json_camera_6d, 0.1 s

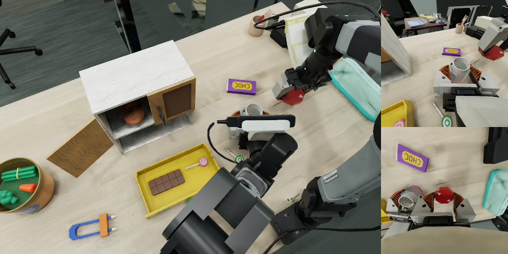R 308 -98 707, 1 34 94, 95 -28 9, 63. L 184 -30 724, 1 -69 73, 100 1 0, 63. Camera 659, 0 -46 -89
{"right": {"position": [0.308, -0.098, 0.707], "rotation": [-0.298, -0.896, 0.328, 0.954, -0.283, 0.095], "gripper": 0.063}, "left": {"position": [0.184, -0.030, 0.724], "rotation": [0.009, -0.726, -0.687, 1.000, 0.012, 0.001], "gripper": 0.063}}

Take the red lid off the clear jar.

{"right": {"position": [0.314, -0.056, 0.743], "rotation": [-0.274, -0.864, 0.422, 0.962, -0.250, 0.112], "gripper": 0.048}, "left": {"position": [0.184, -0.030, 0.724], "rotation": [0.009, -0.726, -0.688, 1.000, 0.012, 0.000], "gripper": 0.048}}
